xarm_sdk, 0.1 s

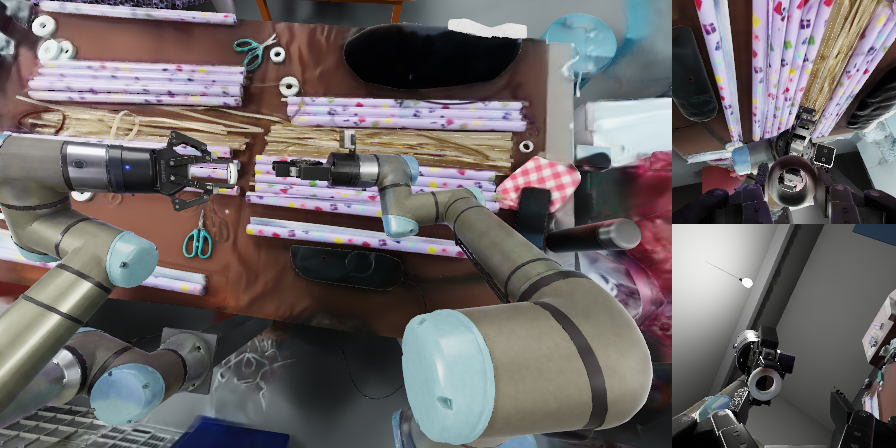R 496 117 273, -17 92 34, 41 38 -83, 69. L 458 194 324, 22 -81 -54, 97 11 22, 40. Camera 309 -55 820, 15 7 -99, 11 -99 -5
right.set_servo_cartesian([495.8, 116.7, 273.0, -67.5, -26.5, 0.0])
right.set_gripper_position(672)
left.set_servo_cartesian([458.5, 194.1, 324.5, 158.2, 54.1, 78.8])
left.set_gripper_position(390)

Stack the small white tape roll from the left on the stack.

right.set_servo_cartesian([479.9, 137.7, 287.9, -60.2, -17.7, 3.4])
right.set_gripper_position(671)
left.set_servo_cartesian([458.4, 194.1, 324.5, 158.2, 54.1, 78.7])
left.set_gripper_position(0)
